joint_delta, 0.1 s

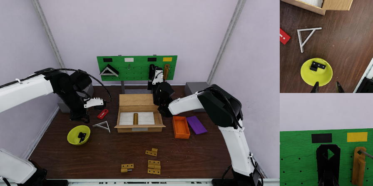R joints 43 126 77 67 40 -10, 497 -93 260, 97 2 23, 2 -100 -3, 11. L joints -31 83 77 -75 6 39, 228 243 189, 8 -17 -98, -95 -32 -2, 24. Camera -162 2 664, 77 0 -63, 0 -100 0

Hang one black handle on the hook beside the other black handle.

R502525524492502492489 L500500500500500500499
